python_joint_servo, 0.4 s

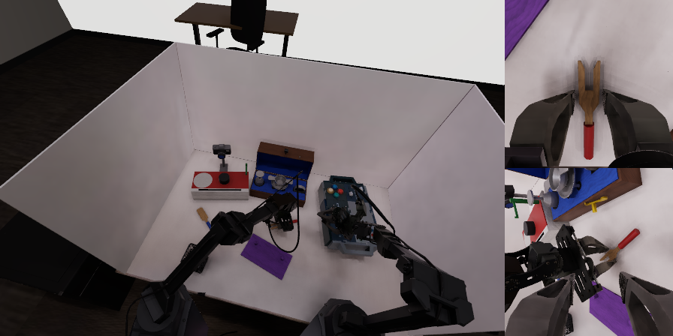R joints -20 1 48 -105 -51 133, 356 -245 183, 49 64 -59, -24 -56 -79, 41. L joints -46 58 -35 2 71 -155, 389 -89 15, -3 8 -100, 94 33 -1, 32. Camera -66 26 987, 63 3 -78, 9 -100 3
right.servo_j([-0.352, 0.011, 0.831, -1.835, -0.893, 2.327])
right.gripper.move(0.041)
left.servo_j([-0.795, 1.007, -0.615, 0.042, 1.247, -2.713])
left.gripper.move(0.032)

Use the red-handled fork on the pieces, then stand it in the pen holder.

right.servo_j([-0.347, 0.026, 0.869, -1.758, -0.901, 2.297])
right.gripper.move(0.042)
left.servo_j([-0.795, 0.970, -0.583, 0.042, 1.248, -2.713])
left.gripper.move(0.000)
